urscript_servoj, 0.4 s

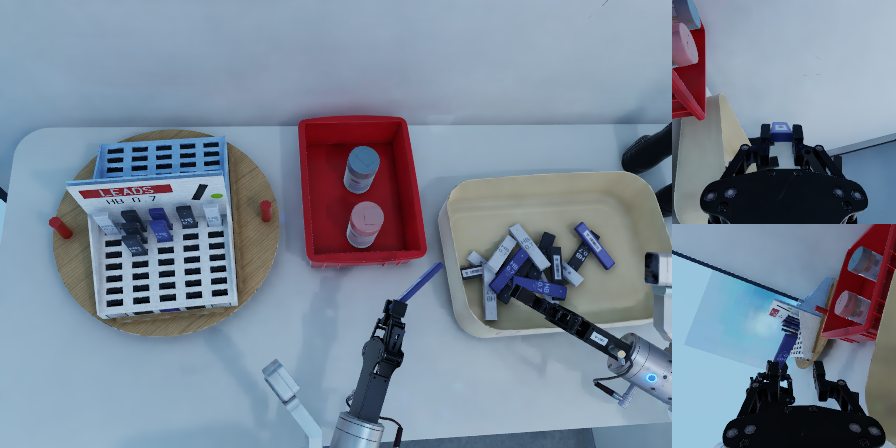R joints 48 66 -81 -97 126 6 36, 462 -117 178, 53 85 1, 34 -20 -92, 31. L joints -21 40 71 -111 -116 -47 -13, 446 57 169, 93 -33 16, -21 -12 97, 19. Camera 300 203 868, 35 -10 -93, -3 -99 10
servoj([0.8384, 1.1565, -1.4069, -1.6942, 2.1982, 0.1133, 0.6232]) # right
rq_move(143) # right
servoj([-0.3643, 0.6997, 1.2325, -1.9392, -2.0285, -0.8227, -0.2355]) # left
rq_move(186) # left

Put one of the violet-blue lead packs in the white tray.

servoj([0.9656, 1.2002, -1.3824, -1.5528, 2.0440, 0.3415, 0.5952]) # right
servoj([-0.5165, 1.0363, 1.2255, -2.1453, -2.0164, -0.6734, 0.0890]) # left
rq_move(230) # left
